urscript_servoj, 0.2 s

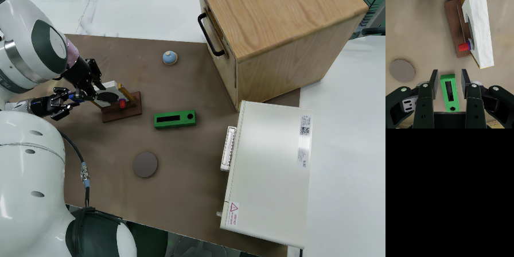R joints 0 18 33 -88 -9 101 -62, 552 -80 233, -3 -1 -100, 99 11 -3, 35. L joints -25 16 13 -135 -119 101 152, 553 87 144, 37 -93 0, -93 -37 0, 42. Camera 296 -560 810, 29 24 -93, 21 -96 -18
servoj([-0.0056, 0.3084, 0.5679, -1.5442, -0.1518, 1.7637, -1.0765]) # right
rq_move(152) # right
servoj([-0.4398, 0.2826, 0.2197, -2.3608, -2.0806, 1.7640, 2.6609]) # left
rq_move(132) # left

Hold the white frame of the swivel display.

rq_move(151) # right
servoj([-0.4471, 0.2917, 0.2120, -2.3457, -2.0925, 1.7775, 2.6550]) # left
rq_move(134) # left
